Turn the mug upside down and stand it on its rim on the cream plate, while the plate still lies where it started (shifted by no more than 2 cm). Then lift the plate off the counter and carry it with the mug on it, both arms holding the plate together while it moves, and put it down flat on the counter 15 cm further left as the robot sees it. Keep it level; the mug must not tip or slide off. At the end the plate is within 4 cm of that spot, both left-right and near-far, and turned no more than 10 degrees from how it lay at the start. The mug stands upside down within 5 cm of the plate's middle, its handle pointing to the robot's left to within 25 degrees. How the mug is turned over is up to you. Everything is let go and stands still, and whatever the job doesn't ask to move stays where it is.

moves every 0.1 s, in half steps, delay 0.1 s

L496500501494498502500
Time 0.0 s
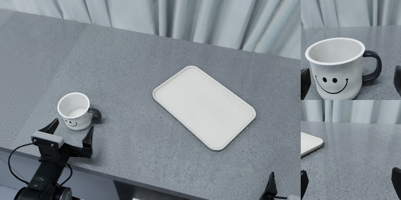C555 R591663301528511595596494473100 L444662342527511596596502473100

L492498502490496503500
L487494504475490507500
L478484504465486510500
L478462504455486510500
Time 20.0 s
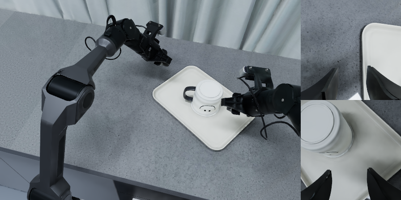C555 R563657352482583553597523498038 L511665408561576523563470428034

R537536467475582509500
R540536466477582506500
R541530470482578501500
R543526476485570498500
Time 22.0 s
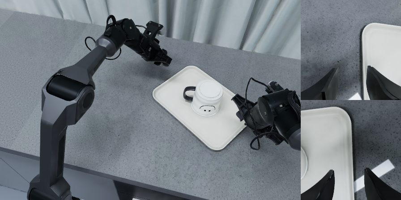C555 R571664342513591540563523426034 L511665408561576523563470428034

hold
R501504502 L507504496
R499512504 L513510494
R496528509 L528524488500502500500
R493542512 L541534482
R490554515 L548544478
R490560515 L548554478500502500500
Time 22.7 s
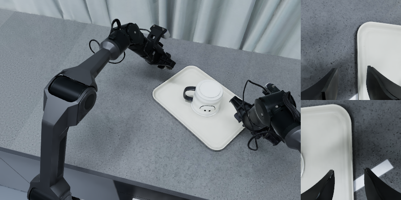C555 R571668343513591539564522426034 L516668406562575523562471427034

R491556513 L536558486
R493552510 L525560491
R495544505 L512554497
R497538503 L504548501
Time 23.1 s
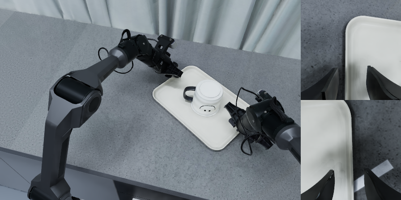C555 R570678345513591539564522426034 L521675403562575522562470428034

R496526501 L502538501
R498518501 L502530501
R498510501502500501465 L502522499499504504466
R497510497501500502465 L502516499499504504466
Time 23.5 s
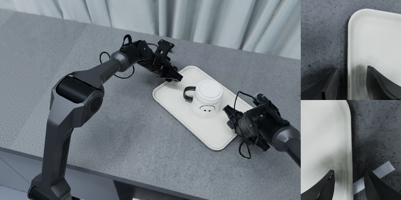C555 R570681345513591540564523427027 L521680403562575523563470428027

R497508497501500502480 L501514498499504502480
R500508492499502502494 L505510495499504502492
R500508492499502502494 L503510495499504502492
R500510492499500502494 L505510495499504502492
R498508492 L503510495
R498508492 L503510495
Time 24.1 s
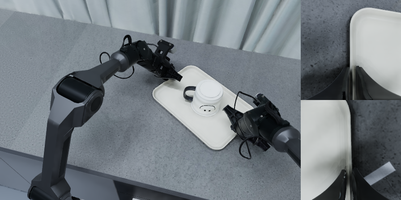C555 R570681345513590541564523427006 L521680404562575523563470428008

R498510492 L503510495
R498510492 L502508493
R498508492 L502508493
R498508492 L500508494
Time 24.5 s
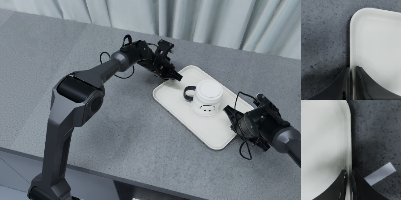C555 R570681345513590541565524428006 L521680404562575523563470428008

R498508492 L501508496
R498508492 L501508496
R498508492 L501506496
R498508492 L501506496
R498508494 L501506496
R500504494 L501502496
R500500494 L501498496
R498490492 L501488496
R498480494 L501478496
R496464495 L499462496
R497448497 L498448499
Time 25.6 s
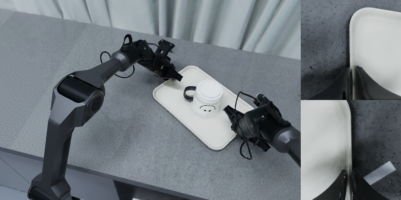C555 R570681345512591540564523427006 L521680404562576522562471427008

R486440502 L486440502
R474436511 L474430509
R452440522508500500494 L450430520507498496492
R435446528511500501494 L431432528507496496492
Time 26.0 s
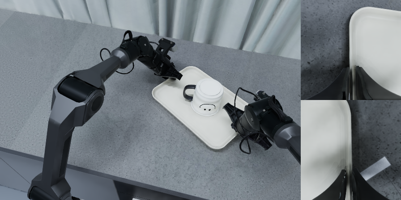C555 R568676343513593535564519426006 L520678402560578518561469428008

R416458536511500501494 L412440535509496495492
R407468538510500499494 L404452535509496495492
R403472539510500499494 L398458535509496495492
R402474537508500500494 L397460533507496494492
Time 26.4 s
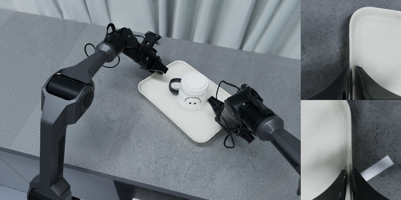C555 R555673347513592536564520426006 L507674406560578518561470427008

R408478534508500500494 L404464529507496494492
R415482530508500500494 L411466525507496494492
R432490525508500498494 L429476520507496494492
R446498521508500498494 L442482516506496492492
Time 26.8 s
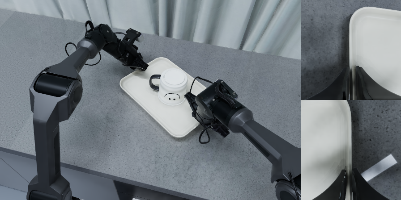C555 R540674352513592537564521426006 L492675411560578519562470427008

R467508515508500498494 L463492510506498492492
R482514511508500498494 L479498506504498493492
R495516512508500498494 L493500504504498493492
R501518510508502498494 L499502502504498493492
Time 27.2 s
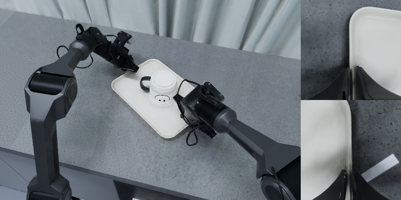C555 R534679353513592537564521426006 L485679412560578520562471427008

R504510507506500498494 L501498502504496493492
R504506505 L499500498500496494492
R504504505 L499500498498496494492
R504506505 L499500498498496494492
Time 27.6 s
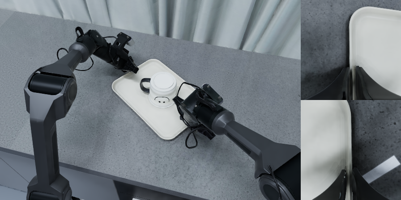C555 R534681353513591539564522427006 L485680412561576522561473426008

R503506503 L497500497496496495492
R501506504 L497500497496496495492
R501506504504500499524 L499500496496496495522
R503506503504502499524 L499500496496496495522
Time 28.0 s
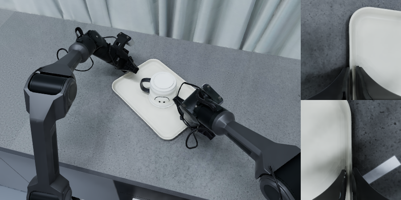C555 R534681353513591539564522427009 L486680412561576522561473425010

R503504503502502499518 L497498497496496495517
R509504495 L490496503497494497500
R511506495 L488498503498494499500
R511506495 L488498503498494499500
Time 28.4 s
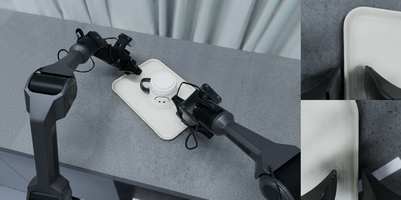C555 R533681355511590542565525428029 L487681412563575521560471425029

R510506493 L492498502
R510500493 L492492502
R510494491 L492486502
R513478486497504497500 L488472501
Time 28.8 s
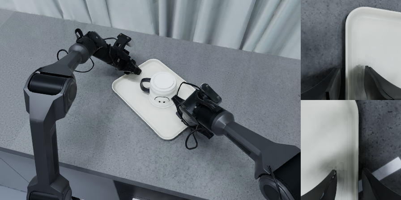C555 R533681355511590542565525428029 L486680412563575521561470427029

R514462482497504497500 L484456500
R519438470 L469434500
R520414459 L460414499
R519402457 L454412498506502500500
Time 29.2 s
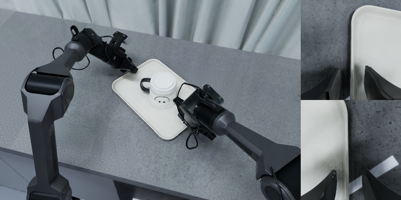C555 R535679351514592538565520427029 L482677411562576520562468428029

R521406457 L453418496506502500500
R519426466 L464438498506502500500
R517442470 L475452499506502500500
R511462480 L490464501506502498500
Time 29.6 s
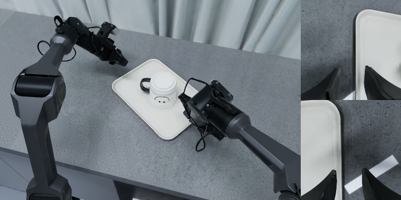C555 R537668346513591539564522427029 L474668411562576521562468428029

R509472487 L500472500506502498500
R506480492 L503476503506502498500
R506480492 L505476503506502500500
R506480492 L505478503506502500500
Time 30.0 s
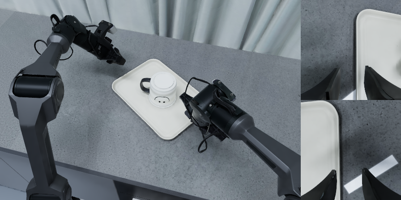C555 R537666345513591539564522427029 L473667410562576520562468428029

R507480494 L505478503506502498500
R505484496 L505482503
R504490499 L505488503
R502492501 L504494501
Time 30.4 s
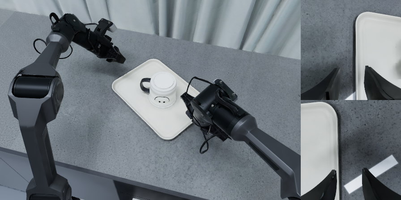C555 R537665344513591539564522427029 L473665411562576521562470428029

R501494502 L502496501
R501496502
R501498502
R501498504
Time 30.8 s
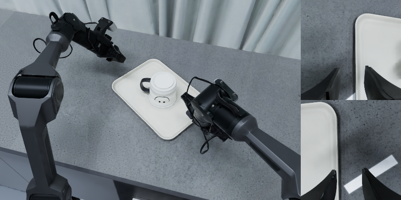C555 R538664344513591539564522427029 L473664411562575522562470427029

hold
hold
hold
hold
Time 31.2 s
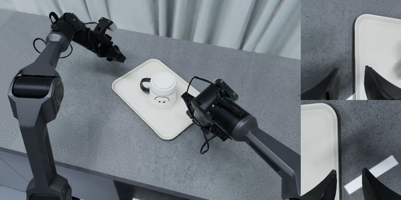C555 R538664344513591539564522427029 L473664411562575522562470427029

hold
hold
hold
hold
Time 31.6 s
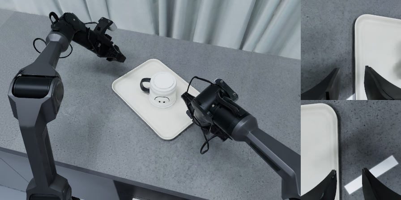C555 R538664344513591540564522427029 L473664411562575522562470427029

hold
hold
hold
hold
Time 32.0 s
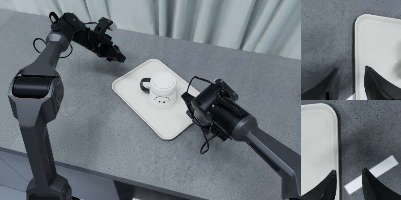C555 R538664344513591540564522427029 L473664411562575522562470427029

done
